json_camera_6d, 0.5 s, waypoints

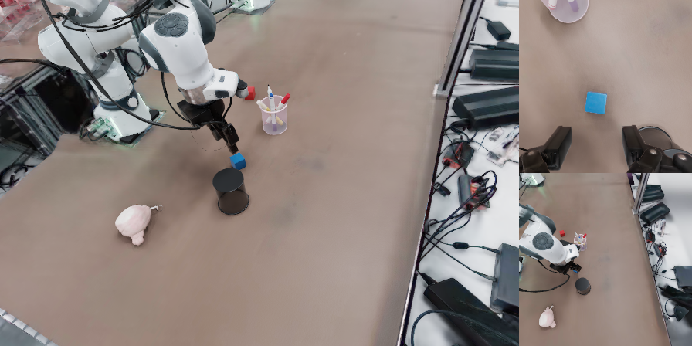R -93 -81 944, 22 57 79, 63 53 -56, 55. Camera 751, -11 -66 -74
{"arm": {"position": [-0.093, -0.081, 0.944], "rotation": [0.745, -0.620, 0.246, 0.631, 0.534, -0.563], "gripper": 0.055}}

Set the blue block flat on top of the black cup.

{"arm": {"position": [-0.077, -0.082, 0.979], "rotation": [0.830, -0.485, 0.275, 0.541, 0.586, -0.603], "gripper": 0.059}}
